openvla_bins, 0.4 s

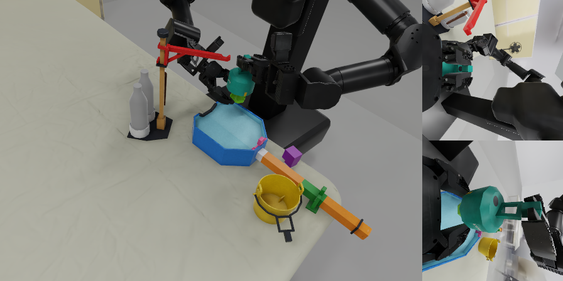R 101 -159 1143, 76 63 12, -40 62 -67, 74. L 119 -272 1027, -34 -51 79, 94 -14 31, 20. Camera 865, 13 -68 -72

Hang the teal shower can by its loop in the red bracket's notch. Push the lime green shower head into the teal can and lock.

109 121 132 128 128 128 233 128 128 128 128 128 128 0
